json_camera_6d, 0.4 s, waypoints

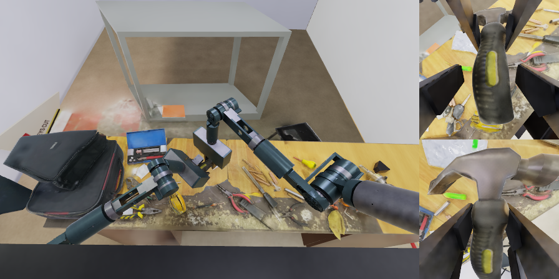R 5 95 819, -2 58 81, 71 58 -39, 34. L -38 115 784, 36 16 92, 71 60 -38, 65. Base. Camera 889, 3 -57 -82
{"right": {"position": [0.005, 0.095, 0.819], "rotation": [0.704, -0.570, 0.424, 0.710, 0.583, -0.395], "gripper": 0.034}, "left": {"position": [-0.038, 0.115, 0.784], "rotation": [0.611, -0.786, -0.099, 0.706, 0.597, -0.382], "gripper": 0.065}, "base": [0.000, 0.000, 0.000]}

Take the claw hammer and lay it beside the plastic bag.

{"right": {"position": [0.006, 0.095, 0.820], "rotation": [0.707, -0.567, 0.421, 0.706, 0.587, -0.395], "gripper": 0.000}, "left": {"position": [-0.036, 0.117, 0.783], "rotation": [0.610, -0.786, -0.099, 0.704, 0.595, -0.388], "gripper": 0.000}, "base": [0.000, 0.000, -0.001]}
